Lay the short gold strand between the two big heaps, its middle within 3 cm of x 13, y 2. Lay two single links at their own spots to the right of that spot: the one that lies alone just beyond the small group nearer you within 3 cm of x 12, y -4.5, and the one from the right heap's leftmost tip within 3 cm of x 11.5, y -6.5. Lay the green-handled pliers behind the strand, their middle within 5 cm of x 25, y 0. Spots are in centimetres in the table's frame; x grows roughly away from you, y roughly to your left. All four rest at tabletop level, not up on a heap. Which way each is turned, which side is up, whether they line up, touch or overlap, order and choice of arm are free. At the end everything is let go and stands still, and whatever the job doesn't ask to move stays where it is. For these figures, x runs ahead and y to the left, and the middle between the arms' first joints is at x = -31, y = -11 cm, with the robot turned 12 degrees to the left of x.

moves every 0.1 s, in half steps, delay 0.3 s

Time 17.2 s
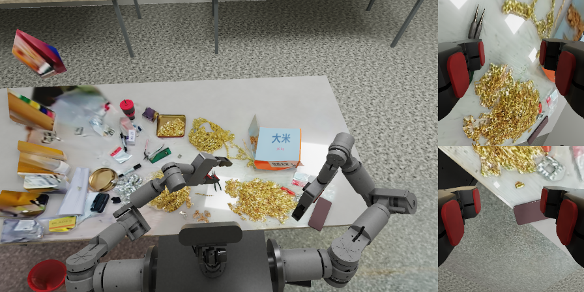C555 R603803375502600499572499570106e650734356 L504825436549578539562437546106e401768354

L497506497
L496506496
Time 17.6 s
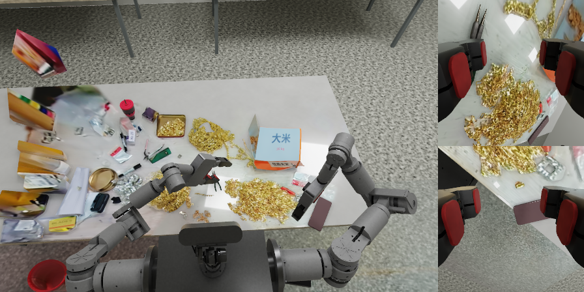C555 R603803375502600499572499570106e650734356 L503825436549578539562437546104e400768354

L494508497
L496508496
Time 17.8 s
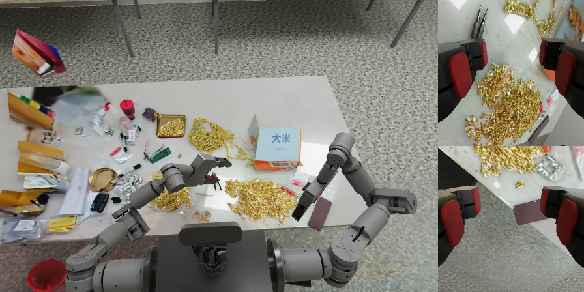C555 R603803375502600499572499570106e650734356 L503826435549578539562437546103e400769354

L496508496
L494506497
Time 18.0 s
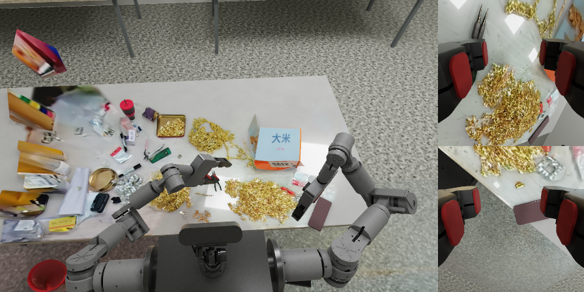C555 R603803375502600499572499570106e650734356 L503826435550578539562437546101e399769354

L497506497499500501505
L499506499499500501505
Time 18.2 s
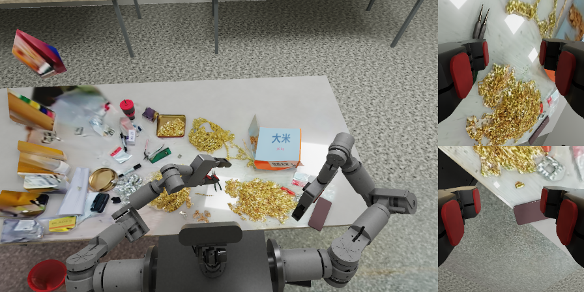C555 R603803375502600499572499570106e650734356 L503826435550577539562437546100e399769353

L497504497500500500506
L497504497500500500506
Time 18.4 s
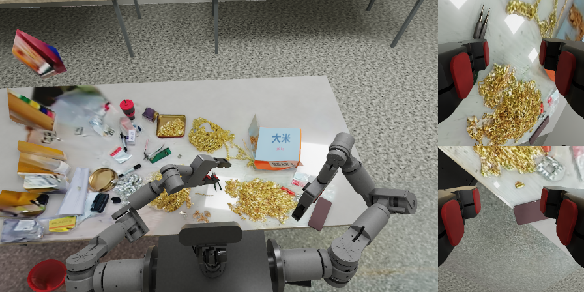C555 R603803375502600499572499570106e650734356 L503826435550578539562437546099e399770353

L497504497499500501506
L496504499499500501506
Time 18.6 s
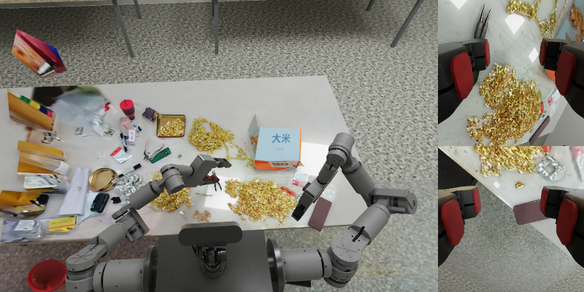C555 R603803375502600499572499570106e650734356 L503826435550578539562437546099e399770353

L497504500499498499506
L499504499499498499506
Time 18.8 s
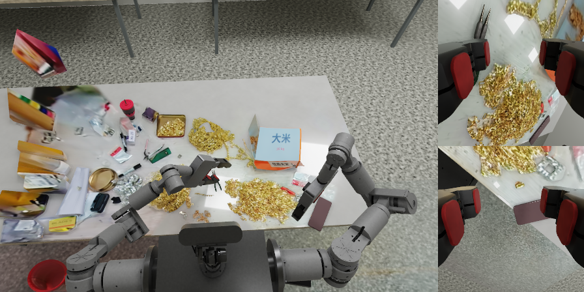C555 R603803375502600499572499570106e650734356 L502826435550577539562437546099e399770353

L497504497499500501506
L497504497499500501506
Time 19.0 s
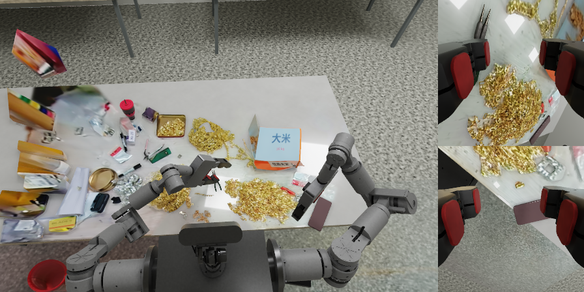C555 R603803375502600499572499570106e650734356 L502826435550578539562437546099e399770353

L497504497499500501506
L499504499500500500506
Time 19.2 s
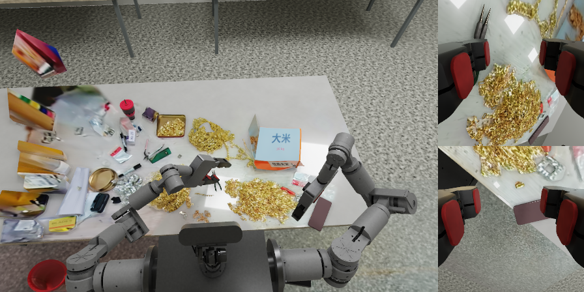C555 R603803375502600499572499570106e650734356 L502826435550577539562437547099e399770353

L499504499500500500506
L497504497499500501506
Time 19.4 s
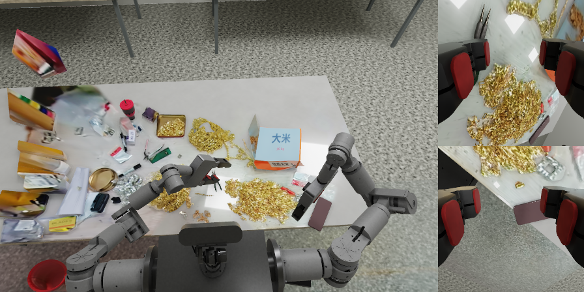C555 R603803375502600499572499570106e650734356 L502826435550578539562437546099e399770353

L493504499499502501506
L489502498497504500506
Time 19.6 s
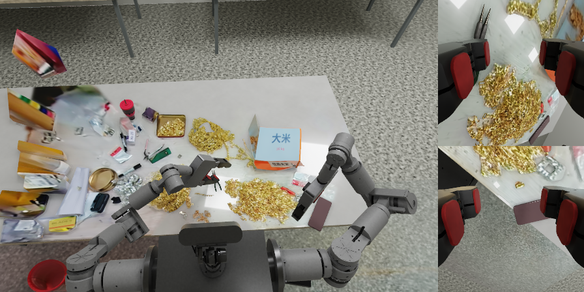C555 R603803375502600499572499570106e650734356 L502826435550577539562437546099e399770353

L485502505497510500506
L479502516500516500506
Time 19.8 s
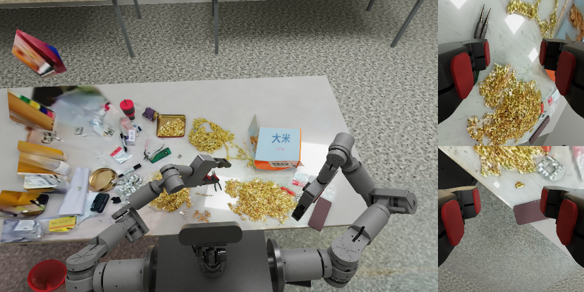C555 R603803375502600499572499570106e650734356 L502826435550578539562437546099e399769353

L480502519500518500506
L485504513499510501506
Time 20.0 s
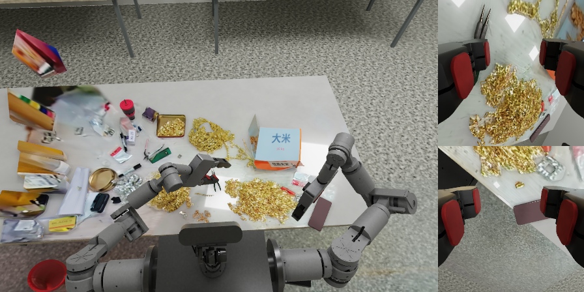C555 R603803375502600499572499570106e650734356 L502826435551578537563437545098e397769354

L491502513501512501507
L488504519501518501506
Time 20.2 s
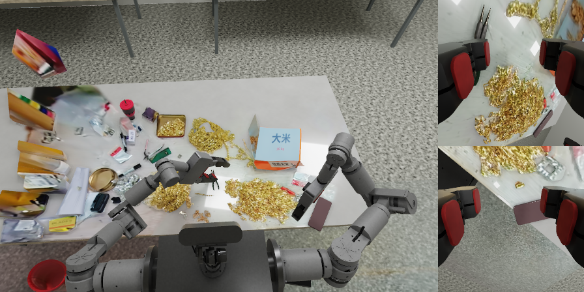C555 R603803375502600499572499570106e650734356 L500826436553578533566437541098e396766355

L485502522500516500506
L488500519500514500507
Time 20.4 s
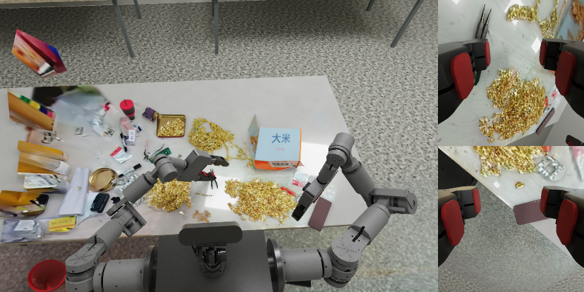C555 R603803375502600499572499570106e650734356 L499826438554578531568437539098e395764357

L493502510499510501507e496468516
L506492505499504501507e502472513
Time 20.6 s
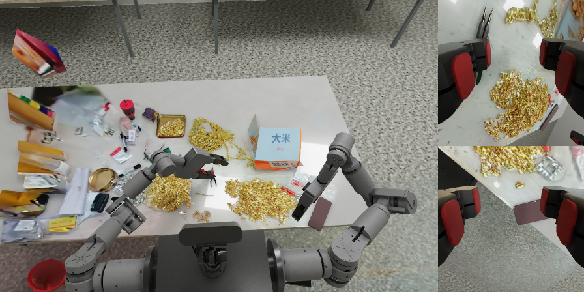C555 R603803375502600499572499570106e650734356 L498827440556578529570437535097e394762358

L513484507500500500507
L516482506500500500506
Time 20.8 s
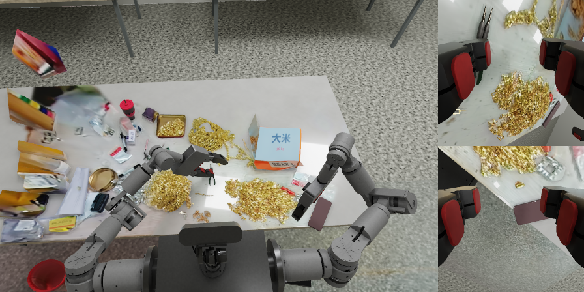C555 R603803375502600499572499570106e650734356 L497827442557578525571437531097e395757360

L507480504
L501474501
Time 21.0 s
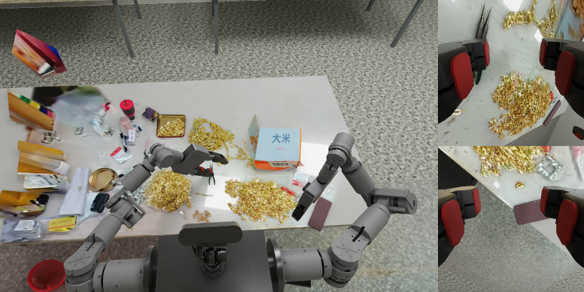C555 R603803375502600499572499570106e650734356 L497826442557578524572438531099e395755361

L500472500
L499480501e490482507
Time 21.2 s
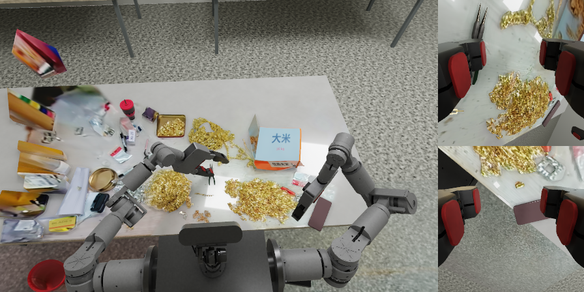C555 R603803375502600499572499570106e650734356 L498825443557579524572438531105e396753362

L501492501e490488505
hold
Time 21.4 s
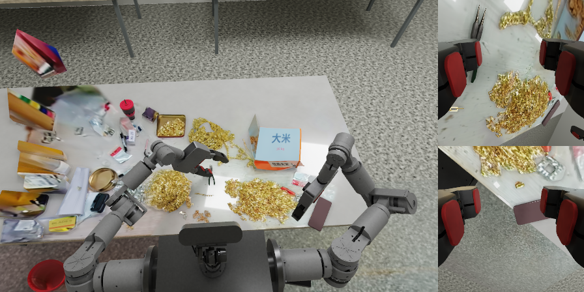C555 R603803375502600499572499570106e650734356 L497823443556579524573439531106e396752363

hold
hold
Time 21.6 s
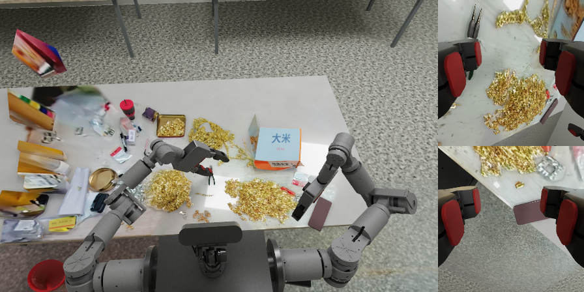C555 R603803375502600499572499570106e650734356 L498821443557579524573439531106e396750363

hold
L509502481500508500500e506506497
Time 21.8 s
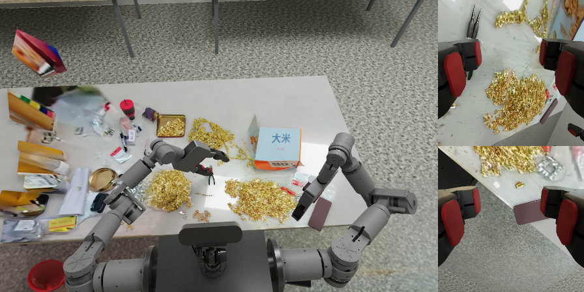C555 R603803375502600499572499570106e650734356 L498820443557579524573439531106e396750363

L531504439501526501500e524518492
L546506406500540500500e538524489
L540504418500534497500e534520490
L518502462499516499500e514510494
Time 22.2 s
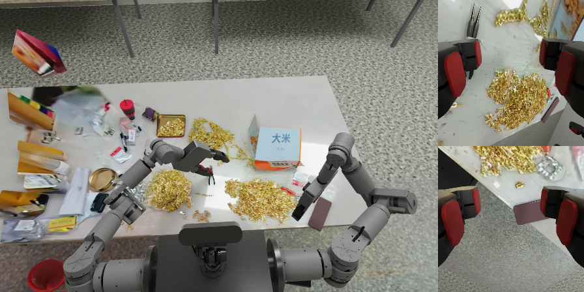C555 R603803375502600499572499570106e650734356 L499820440557579522574439527106e397750363

L504502493
hold
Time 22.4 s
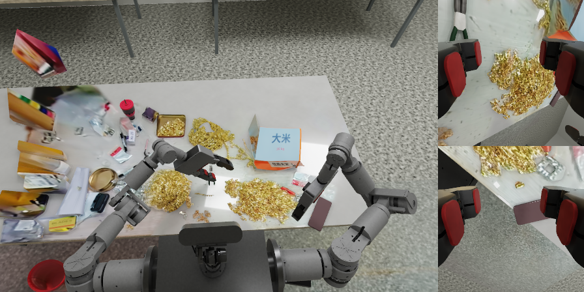C555 R603803375502600499572499570106e650734356 L505821430560579513577438516106e400752362

hold
hold
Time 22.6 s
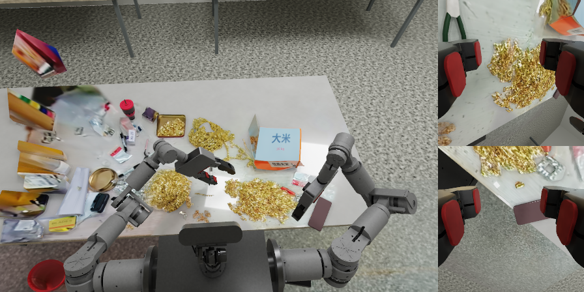C555 R603803375502600499572499570106e650734356 L505822427561579510578439513106e402753362

hold
L508502494
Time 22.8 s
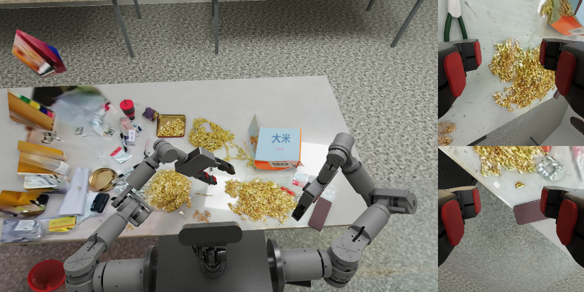C555 R603803375502600499572499570106e650734356 L505822427561579510578439513106e402753362

L518504487
L523504483
L523506483e490504499
L516504488e483498504
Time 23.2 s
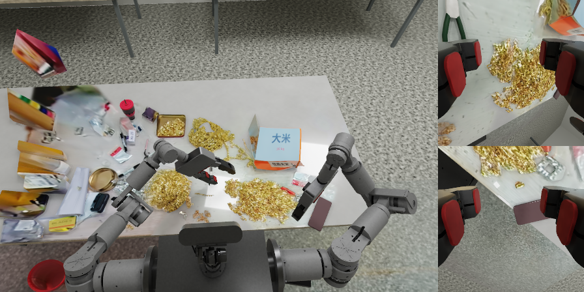C555 R603803375502600499572499570106e650734356 L507821427561579510578438513106e403753361

L516504488503500500500
L521506486
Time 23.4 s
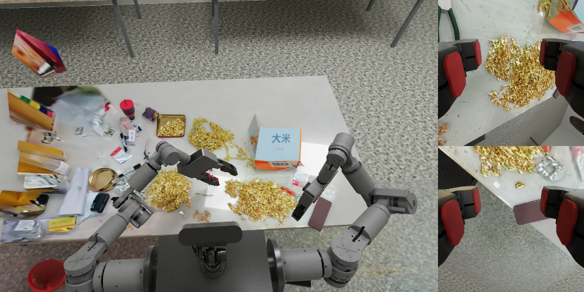C555 R603803375502600499572499570106e650734356 L510822425561579510578438513106e403754361

L522506485
L522506482e497494503
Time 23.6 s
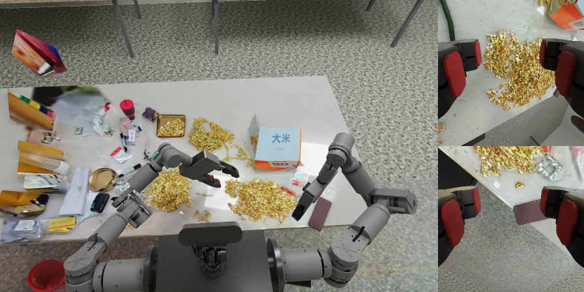C555 R603803375502600499572499570106e650734356 L511823424561579510578438512106e403754361

L518504487e493490505
L516506488
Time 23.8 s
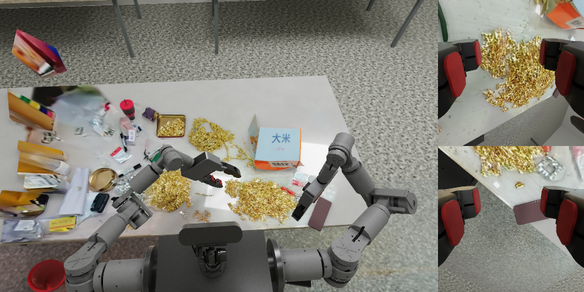C555 R603803375502600499572499570106e650734356 L513823422561579511578438512106e403755361

L519508488
L521510486
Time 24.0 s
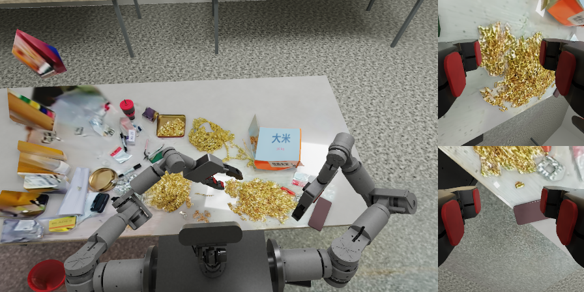C555 R603803375502600499572499570106e650734356 L516824420561579510578438512106e403755361

L523510483
L512510490
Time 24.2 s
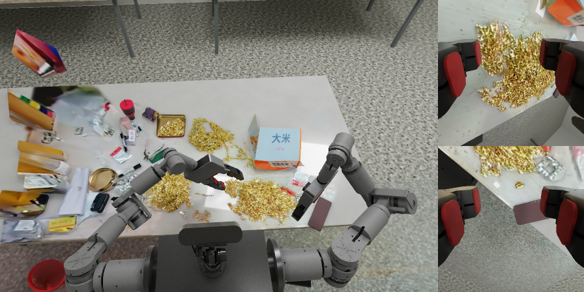C555 R603803375502600499572499570106e650734356 L517824419561579511578438512106e403755361

L504510498
L493514499
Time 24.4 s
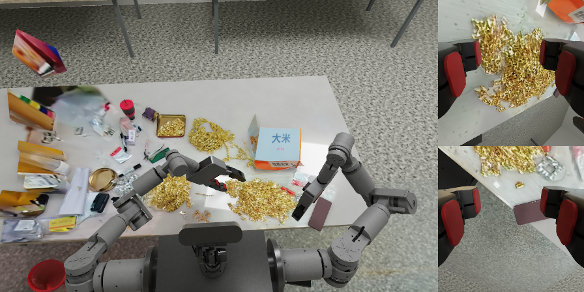C555 R603803375502600499572499570106e650734356 L520825418561579511578438512106e404755361

L486516498
L479510494
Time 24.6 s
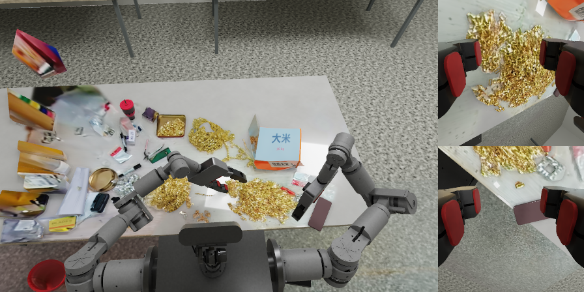C555 R603803375502600499572499570106e650734356 L521826417561579511578438512106e404756360

L474506490
L473504488
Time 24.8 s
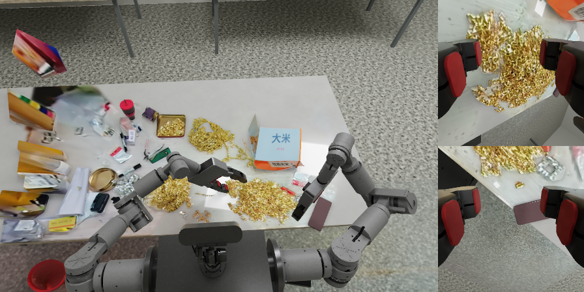C555 R603803375502600499572499570106e650734356 L521826417561578511577438512106e404757360

L483502492
L485504486
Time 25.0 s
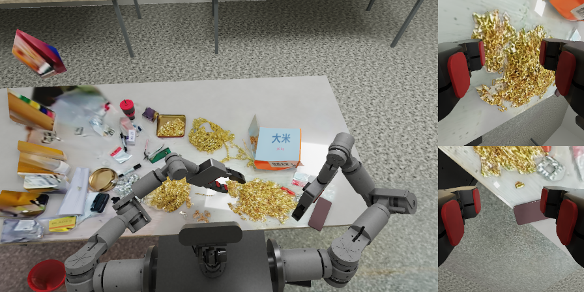C555 R603803375502600499572499570106e650734356 L519827416562578511577437511106e401759360

L484504479
L483502477
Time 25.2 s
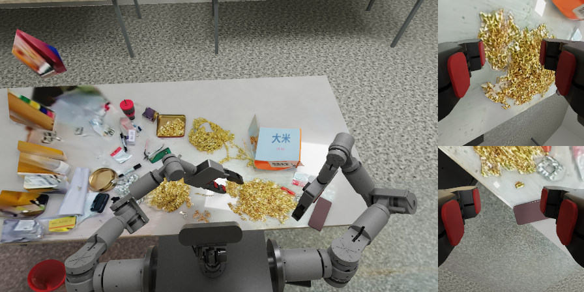C555 R603803375502600499572499570106e650734356 L516827415562578511577437511106e399760359

L490502472
L495504471
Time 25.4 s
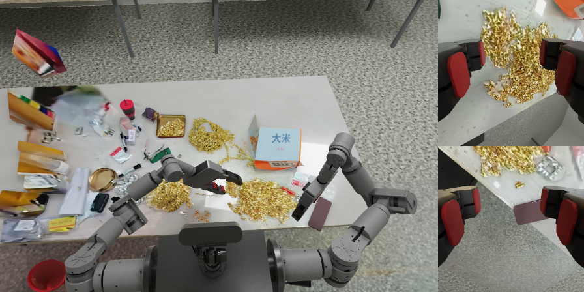C555 R603803375502600499572499570106e650734356 L515827414562578511577437511106e398760359

L499504472e505528483
L501504482e512526484
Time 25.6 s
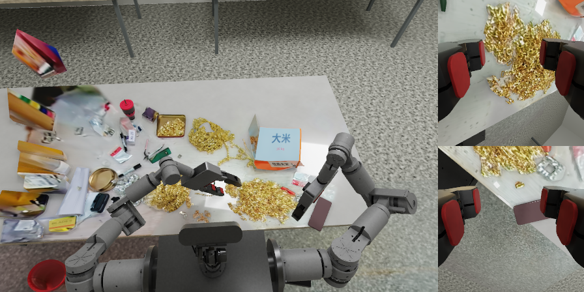C555 R603803375502600499572499570106e650734356 L514827411562578511577437511106e395762358

L498504482
L498502479
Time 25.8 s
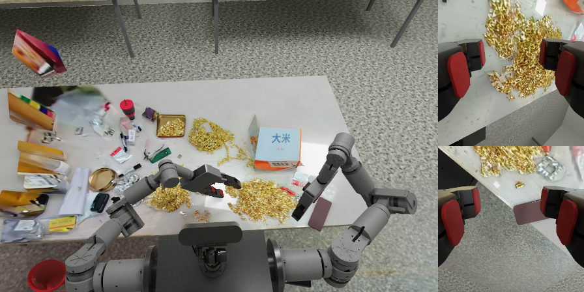C555 R603803375502600499572499570106e650734356 L513827408562578511577437511106e395764357

L498504479
L498502482
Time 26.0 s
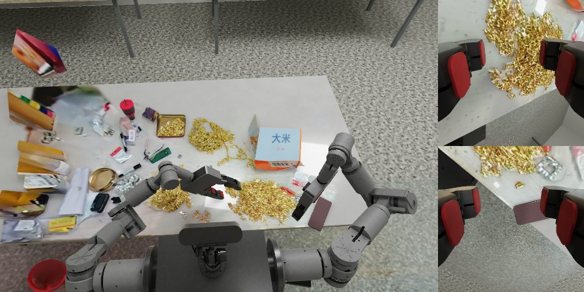C555 R603803375502600499572499570106e650734356 L514827407562578511577437511105e396767355

L497502486e507518487
L504496496e515512492
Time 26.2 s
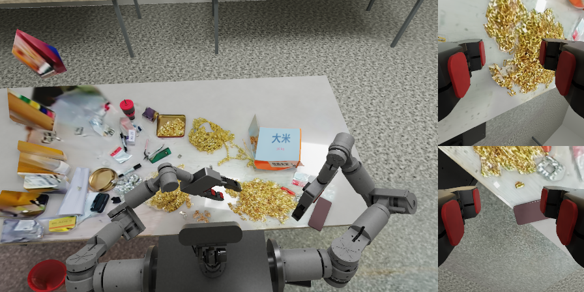C555 R603803375502600499572499570106e650734356 L513827404562578511577437511105e395768354

L511492500
L508480500
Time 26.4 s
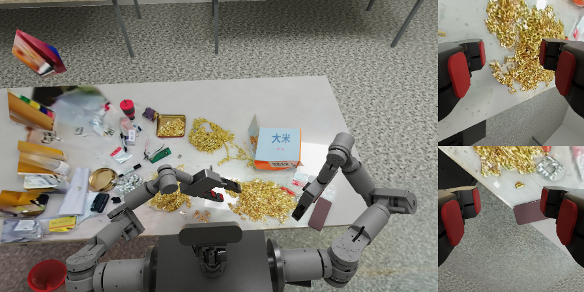C555 R603803375502600499572499570106e650734356 L513827403562578511577437511105e395769354

L501474499
L501472499
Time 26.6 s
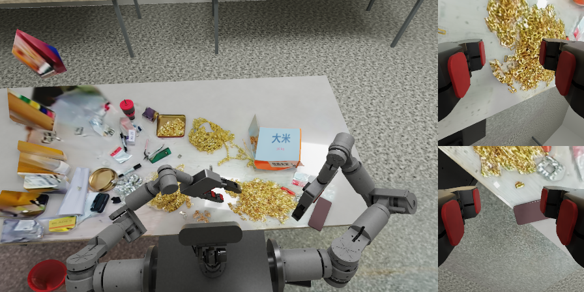C555 R603803375502600499572499570106e650734356 L514827402561578511577438511106e396770353

L501480499
L500490500
